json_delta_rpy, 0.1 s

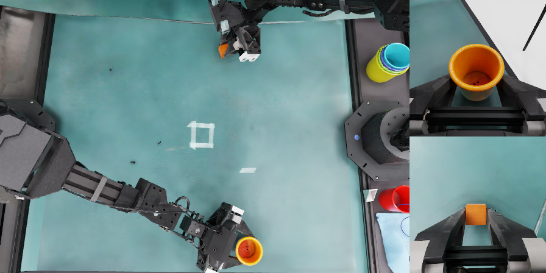R 251 -64 21, -17 47 -87, 95 32 -1, 25. L -259 -110 31, -37 -82 -45, -91 40 1, 47. Camera -166 -14 783, 22 0 -97, 0 -100 0

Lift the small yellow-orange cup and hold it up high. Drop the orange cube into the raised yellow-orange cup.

{"right": {"position": {"x": -0.6, "y": 0.1, "z": 7.2}, "grip": 0.00}, "left": {"position": {"x": 10.4, "y": 4.1, "z": 13.0}, "rotation": {"roll": -0.2, "pitch": 0.0, "yaw": 1.5}, "grip": 0.04}}
